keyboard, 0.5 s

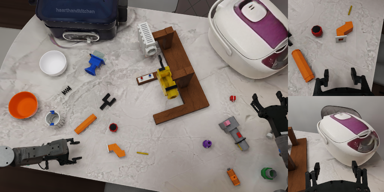R 395 708 224, -9 25 96, 99 -3 10, 70. L -252 880 71, 66 73 15, 22 1 -98, 50. Camera 949, 0 95 31, 100 0 0

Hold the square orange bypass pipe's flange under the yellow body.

L> d63 f8 w3 i6 q2 l23 x1
